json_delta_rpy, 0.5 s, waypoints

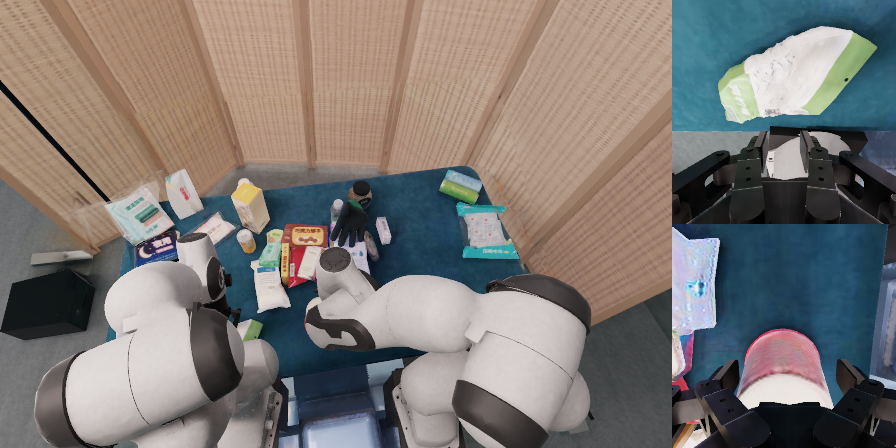R 216 -1 113, -1 0 -100, -99 -10 1, 85. L 157 321 112, -48 -5 -88, 10 -100 0, 30. Camera -126 16 1117, 54 -3 -84, -5 -100 0

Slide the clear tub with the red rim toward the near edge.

{"right": {"position": {"x": 0.8, "y": 17.9, "z": 1.3}, "rotation": {"roll": 0.2, "pitch": -0.2, "yaw": -0.2}}, "left": {"rotation": {"roll": -0.1, "pitch": 0.1, "yaw": 0.0}}}
